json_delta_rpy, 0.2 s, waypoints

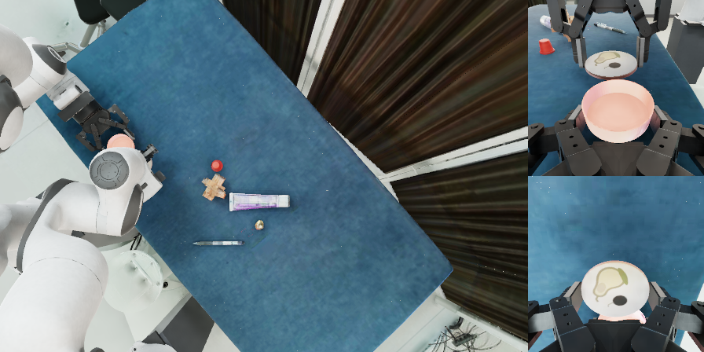R 308 216 54, -3 23 -97, -100 -5 2, 68. L 295 297 29, 4 -90 -43, -100 -5 1, 66. Camera 495 -93 1048, 6 7 -100, 78 -62 0

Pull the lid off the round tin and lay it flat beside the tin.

{"right": {"position": {"x": -6.4, "y": -29.8, "z": -20.4}, "rotation": {"roll": -0.1, "pitch": -0.8, "yaw": 0.1}, "grip": 0.33}, "left": {"position": {"x": 0.0, "y": 0.1, "z": -12.3}, "rotation": {"roll": 0.0, "pitch": -0.1, "yaw": 0.0}, "grip": 0.31}}
